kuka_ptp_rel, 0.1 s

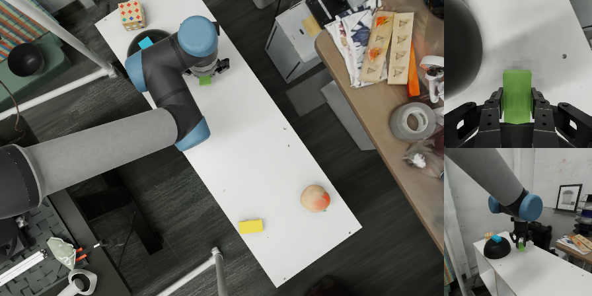R joints -183 -45 88 -132 -90 -66, 690 102 52, -1 0 -100, 89 -45 -1, 29. Camera 607 -137 1026, 2 4 -100, 86 -50 0

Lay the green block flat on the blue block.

GRIP(0.0)
